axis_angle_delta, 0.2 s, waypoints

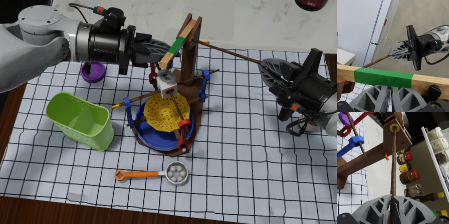R 455 -187 272, 73 58 -35, 54 -18 82, 5. L 452 7 295, 0 -99 -12, -94 -4 33, 0. Camera 88 -12 806, 42 3 -91, 8 -100 0

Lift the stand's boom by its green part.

right position: 0.4 1.1 0.0; rotation: 0.31 -0.36 0.88 0.2; gripper: 0.0
left position: 0.0 0.0 0.0; rotation: -0.62 -0.74 -0.26 0.1
